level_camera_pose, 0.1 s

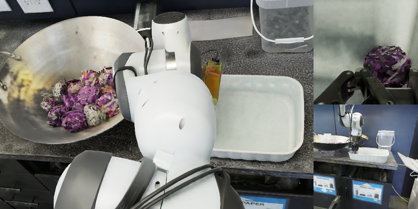R -101 833 558, -6 99 -15, -19 -16 -97, 47. Camera 873, -17 78 61, 98 21 0
R475708389494599485481484403047

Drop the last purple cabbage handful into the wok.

R469688384492599486469484406006
